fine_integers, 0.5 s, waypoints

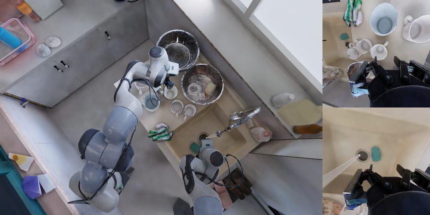R 432 -90 184, 0 7 -100, -97 24 2, 80. L 671 305 339, -6 -18 -98, 34 92 -19, 60. Camera 357 139 1562, 14 9 -99, 51 -86 -1
43188,-8972,18394,-19032,24381,902,7987,67129,30506,33873,-5423,-30503,2952,6037

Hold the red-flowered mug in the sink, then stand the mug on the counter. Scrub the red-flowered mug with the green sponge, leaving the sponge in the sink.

43497,-9211,19932,-19052,24397,627,8010,67274,30638,34434,-5403,-30503,2894,5998
